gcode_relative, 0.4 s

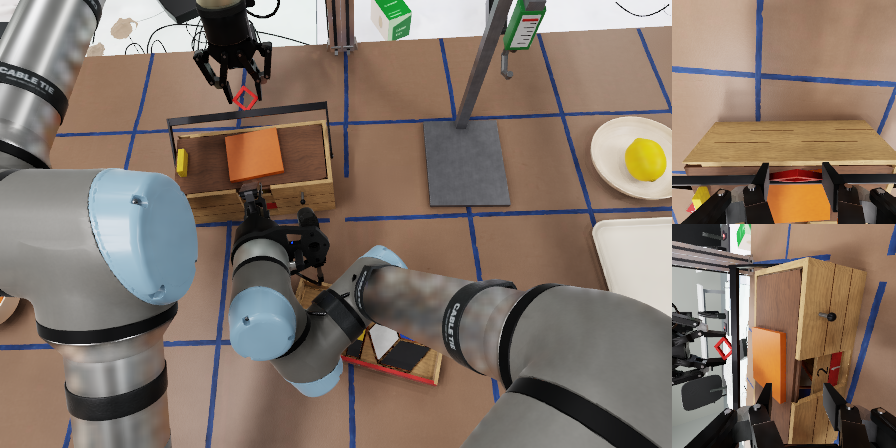R 528 147 139, 83 17 -54, -53 -10 -84, 50. L 739 180 163, -30 -3 -95, 8 -100 0, 51. Camera 177 -12 798, 42 4 -91, -2 -100 -5

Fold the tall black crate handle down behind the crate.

T1 G91 G1 X0.0 Y0.0 Z0.0 A0.0 B0.0 C0.0 S50.1
T2 G91 G1 X9.2 Y0.8 Z-21.7 A0.5 B-3.8 C-0.1 S11.2
